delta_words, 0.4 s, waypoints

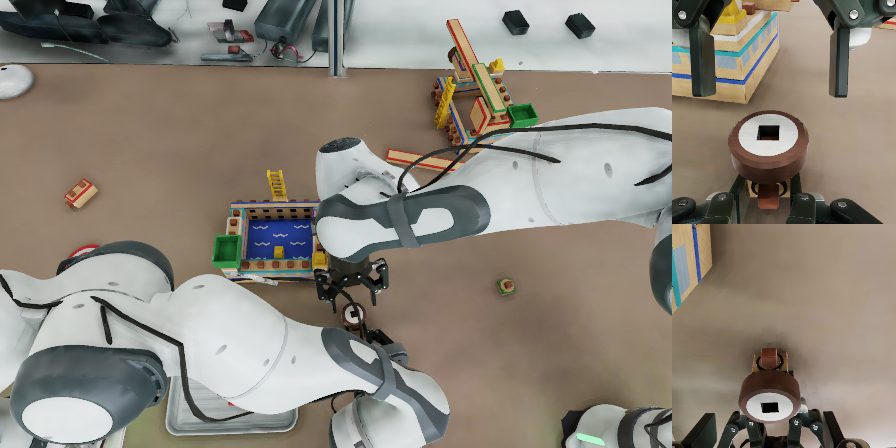R 42 828 235, 10 87 -49, 98 -1 20, 77. L 45 889 207, -18 50 85, 98 0 21, 31. Camera 904, 0 89 45, 100 -1 0

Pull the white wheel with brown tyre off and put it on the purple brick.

R down 25 near 5 tipaway 1 ccw 1 tipleft 1 open 1 L right 0 tipaway 0 close 31
